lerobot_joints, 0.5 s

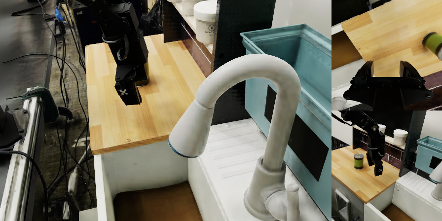R joints -14 1 34 10 48 2, 280 -52 215, 21 7 -98, 33 93 14, 48. Camera 247 -466 484, 15 77 -62, 97 -23 -5
{"j1.pos": -14.5, "j2.pos": 0.8, "j3.pos": 33.6, "j4.pos": 9.5, "j5.pos": 47.6, "j6.pos": 1.5, "grip.pos": 100}

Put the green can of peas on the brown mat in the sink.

{"j1.pos": 0.2, "j2.pos": -11.0, "j3.pos": 44.8, "j4.pos": 5.2, "j5.pos": 36.2, "j6.pos": 0.2, "grip.pos": 100}
